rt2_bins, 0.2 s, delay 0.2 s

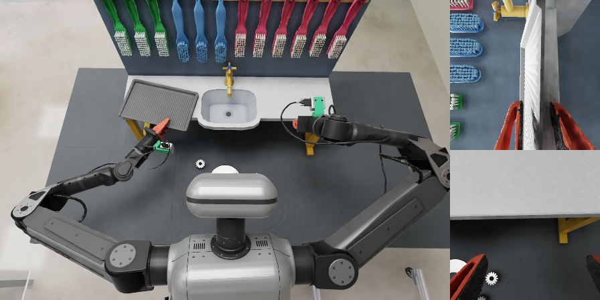R 438 -271 366, 59 -1 -81, -2 -100 -1, 79. L 489 217 291, 81 -58 -1, -2 0 -100, 21. Camera -17 24 1172, 41 -2 -91, -2 -100 1

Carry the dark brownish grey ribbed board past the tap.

0 129 128 129 129 127 128 45 128 128 128 129 127 128 255
